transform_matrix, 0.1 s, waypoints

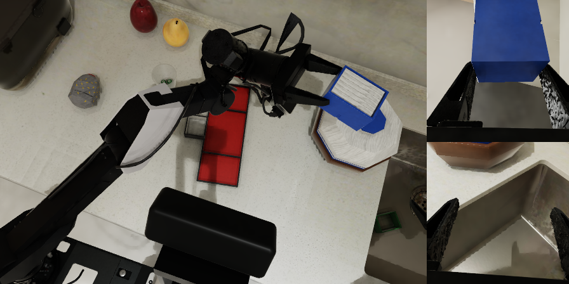R 393 -464 61, 68 68 -29, 70 -71 0, 88. L 423 -110 346, -20 -90 39, 97 -25 -7, 58. Camera 156 0 781, 27 8 -96, 32 -95 1
right matrix: 0.205 0.704 0.680 0.393 0.199 -0.710 0.676 -0.464 0.958 -0.003 -0.285 0.061; gripper: 0.088
left matrix: -0.164 0.965 -0.204 0.423 -0.363 -0.252 -0.897 -0.110 -0.917 -0.073 0.392 0.346; gripper: 0.058

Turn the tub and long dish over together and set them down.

right matrix: 0.155 0.767 0.623 0.417 0.190 -0.642 0.743 -0.418 0.970 0.003 -0.245 0.110; gripper: 0.089
left matrix: -0.155 0.968 -0.198 0.423 -0.373 -0.242 -0.895 -0.109 -0.915 -0.065 0.399 0.347; gripper: 0.044
